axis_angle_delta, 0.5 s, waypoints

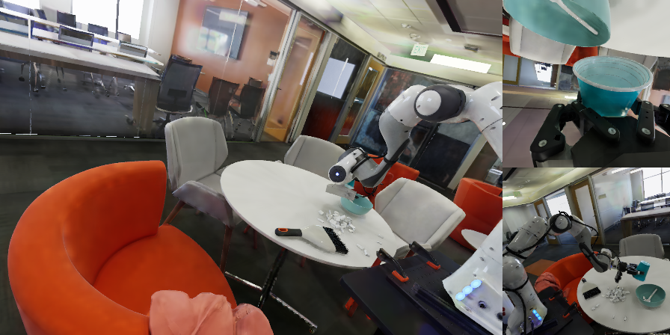R 681 -290 170, 41 -88 -24, 87 46 -18, 76. Camera -75 892 558, 75 -56 -37, -48 -83 30

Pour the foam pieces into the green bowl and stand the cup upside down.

position: 3.3 14.0 -3.3; rotation: 0.39 -0.89 0.26 10.4; gripper: 7.6
